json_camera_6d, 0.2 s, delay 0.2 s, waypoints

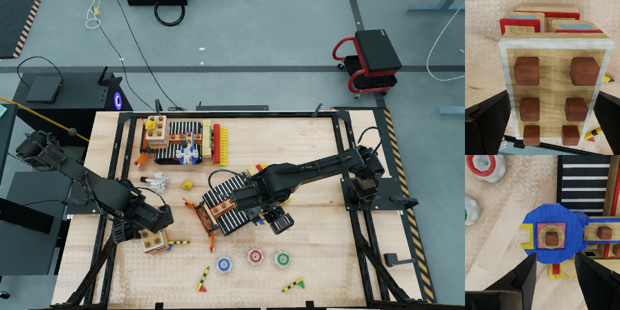R 103 166 858, -1 43 90, -51 -78 37, 30. L -264 253 890, 8 64 77, 94 -31 16, 63. Camera 1016, 0 -43 -90
{"right": {"position": [0.103, 0.166, 0.858], "rotation": [-0.863, 0.453, -0.223, -0.505, -0.781, 0.368], "gripper": 0.030}, "left": {"position": [-0.264, 0.253, 0.890], "rotation": [-0.340, -0.707, 0.620, 0.937, -0.311, 0.160], "gripper": 0.063}}

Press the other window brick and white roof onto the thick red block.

{"right": {"position": [0.102, 0.166, 0.857], "rotation": [-0.864, 0.451, -0.223, -0.503, -0.779, 0.375], "gripper": 0.031}, "left": {"position": [-0.267, 0.257, 0.893], "rotation": [-0.335, -0.704, 0.627, 0.939, -0.306, 0.159], "gripper": 0.022}}
